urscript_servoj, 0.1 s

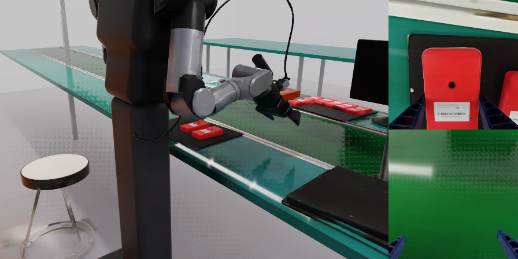R joints 3 -10 0 -119 -13 57 -94, 431 -235 89, 79 9 -61, 13 -99 1, 103. L joints -20 43 -31 -126 33 99 31, 293 203 61, 21 2 -98, 12 -99 0, 61. Camera -602 -1015 474, 58 75 -32, 79 -61 0
servoj([0.0472, -0.1684, 0.0063, -2.0822, -0.2235, 0.9929, -1.6432]) # right
rq_move(0) # right
servoj([-0.3443, 0.7555, -0.5463, -2.1915, 0.5817, 1.7278, 0.5493]) # left
rq_move(105) # left

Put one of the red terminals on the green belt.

servoj([-0.4130, 0.7680, -0.5116, -2.0666, 0.6337, 1.6738, 0.6464]) # left
rq_move(206) # left
